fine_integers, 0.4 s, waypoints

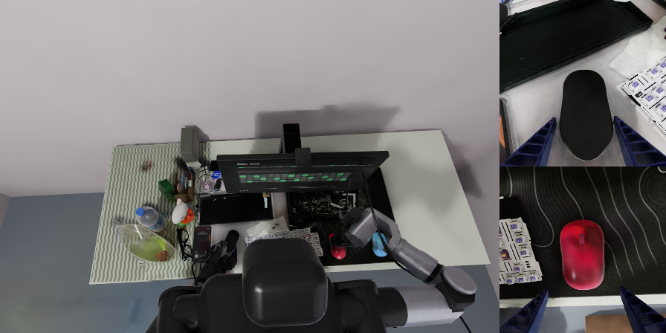R 204 -338 81, 1 0 -100, 0 -100 0, 77. L 233 135 32, 73 -36 -58, -44 -90 0, 63. Camera 59 27 1268, 40 0 -92, -5 -100 -2
20410,-33840,8101,-31375,46,-89,7677,23328,13477,3179,25544,-5992,13115,6340

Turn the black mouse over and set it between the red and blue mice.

20214,-33800,8200,-31363,52,-3,7699,23358,13417,3185,25527,-6007,13119,1268
